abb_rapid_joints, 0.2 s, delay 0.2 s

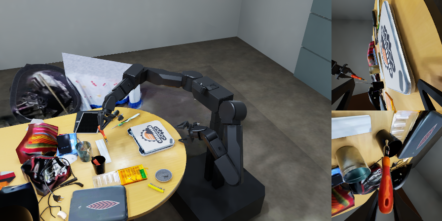R joints -101 30 97 -69 46 34 -35, 776 -137 216, 58 40 -71, 0 87 49, 21. L joints 19 -30 -62 148 -39 -46 -43, 335 -17 75, 61 -74 -28, -18 21 -96, 98. Torso joints 140. Base. Camera 1182 1220 1272, -43 -70 -56, -85 52 0
T_ROB_R: MoveAbsJ [-100.8,29.5,97.1,-68.9,45.7,34.2,-35.0], vmax, fine, tool0;
T_ROB_R: g_MoveTo 21.3;
T_ROB_L: MoveAbsJ [19.2,-30.0,-61.7,147.7,-38.8,-46.2,-42.7], vmax, fine, tool0;
T_ROB_L: g_MoveTo 98.5;
Set_torso [140.0];
Set_base [0.0,0.0,0.0];

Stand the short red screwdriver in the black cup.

T_ROB_R: MoveAbsJ [-101.4,23.5,101.6,-68.4,55.3,30.3,-30.9], vmax, fine, tool0;
T_ROB_R: g_MoveTo 0.0;
T_ROB_L: g_MoveTo 100.0;
